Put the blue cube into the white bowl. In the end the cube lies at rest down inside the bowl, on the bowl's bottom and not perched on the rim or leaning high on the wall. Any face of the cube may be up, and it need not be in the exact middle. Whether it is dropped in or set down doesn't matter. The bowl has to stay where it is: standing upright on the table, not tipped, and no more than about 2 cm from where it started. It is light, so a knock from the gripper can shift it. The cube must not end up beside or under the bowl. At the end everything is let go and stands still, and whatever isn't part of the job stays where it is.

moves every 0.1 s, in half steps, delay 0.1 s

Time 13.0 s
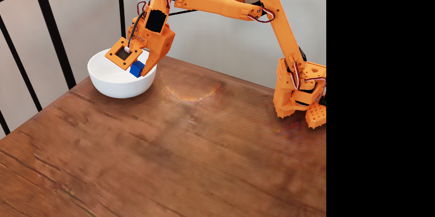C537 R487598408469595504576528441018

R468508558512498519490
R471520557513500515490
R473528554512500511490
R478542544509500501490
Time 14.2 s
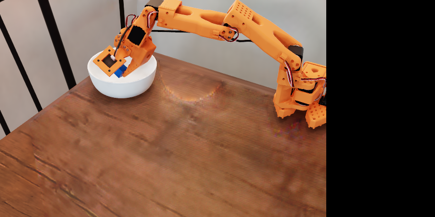C537 R477612427459590515571542443018

R498520501
R499520502501496496490
R500522500
R501514502
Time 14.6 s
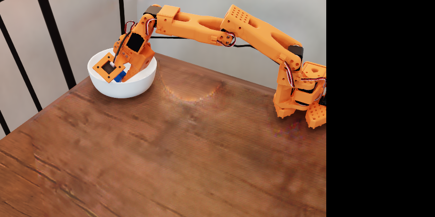C537 R476615427458590515571543444018

R502510499
R499504498
R499504498
R501506498
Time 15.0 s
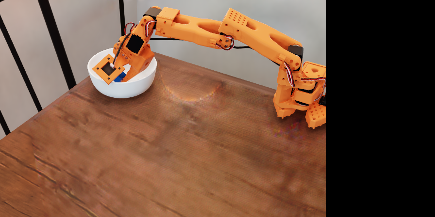C537 R476616428458590515571543444018

R501506498
hold
hold
hold
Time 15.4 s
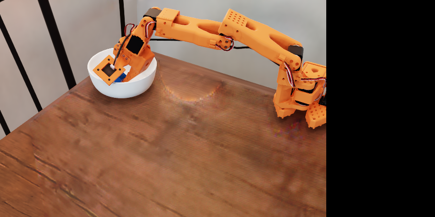C537 R476616428459590515572542445018

hold
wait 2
R500500500500500500517
R500500500500500500517
R502502499499500498515
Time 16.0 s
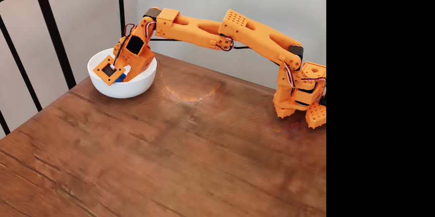C537 R476616427459590515572542445024

R500500500500500500505
hold
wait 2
R506462498
R509422495501500504500
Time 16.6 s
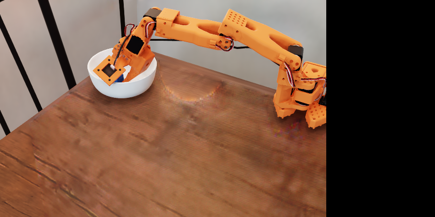C537 R477616427461591514573540445034

R517402493503500510500
R530412489501500504500
R519450492
R502484499502500508500
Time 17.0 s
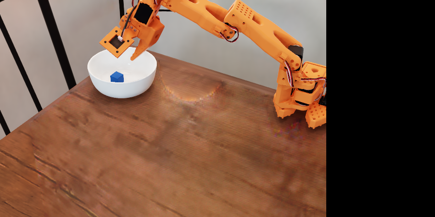C537 R482600426460590514572541445034

R500506500
hold
hold
hold
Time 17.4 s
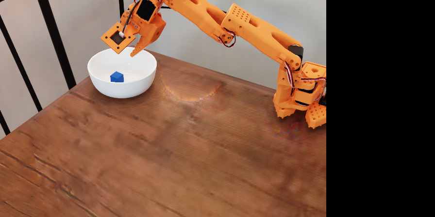C537 R482599426458590515572542445034

hold
hold
hold
hold
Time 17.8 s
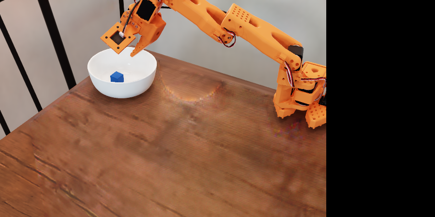C537 R482599426458590515572542445034

hold
hold
hold
hold
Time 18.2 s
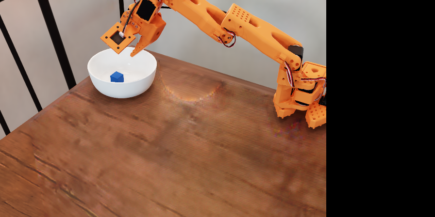C537 R482599426458590515572542445034

hold
hold
hold
hold
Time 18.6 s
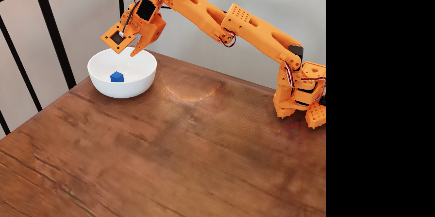C537 R482599426458590515572542445034

done
